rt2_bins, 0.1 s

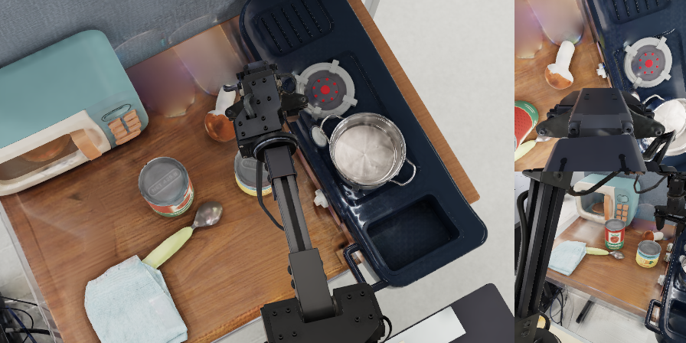R 410 -121 105, 9 -13 -99, -30 -95 10, 48. Camera 160 19 992, 21 -10 -97, -44 -90 0

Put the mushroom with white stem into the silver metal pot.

0 135 132 124 130 126 119 36
